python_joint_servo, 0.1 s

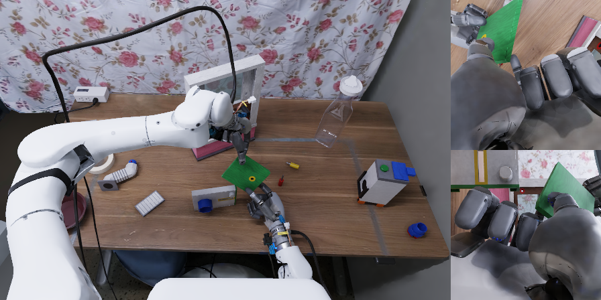R joints -80 -22 -22 -99 33 28 3, 440 -65 158, 37 83 43, -86 13 50, 6, tips -32 -159 228, -31 -172 229, -13 -144 135, 8 -147 132, 29 -154 129. L joints -30 34 85 -116 0 55 -53, 484 -40 253, -41 5 -91, 91 -9 -41, 33, tips -60 145 225, -61 186 226, -25 147 126, -5 153 128, 13 161 121. Camera -9 17 968, 59 -1 -81, 1 -100 2
right.servo_j([-1.398, -0.376, -0.377, -1.730, 0.580, 0.480, 0.052])
right.gripper.move(0.006)
right.move_thumb(-0.032, -0.159, 0.228)
right.move_index(-0.031, -0.172, 0.229)
right.move_middle(-0.013, -0.144, 0.135)
right.move_ring(0.008, -0.147, 0.132)
right.move_little(0.029, -0.154, 0.129)
left.servo_j([-0.518, 0.590, 1.488, -2.031, 0.006, 0.956, -0.933])
left.gripper.move(0.033)
left.move_thumb(-0.060, 0.145, 0.225)
left.move_index(-0.061, 0.186, 0.226)
left.move_middle(-0.025, 0.147, 0.126)
left.move_ring(-0.005, 0.153, 0.128)
left.move_little(0.013, 0.161, 0.121)

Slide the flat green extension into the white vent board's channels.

right.gripper.move(0.000)
right.move_index(-0.032, -0.172, 0.229)
left.servo_j([-0.518, 0.590, 1.488, -2.032, 0.007, 0.956, -0.932])
left.gripper.move(0.032)
left.move_index(-0.060, 0.186, 0.226)
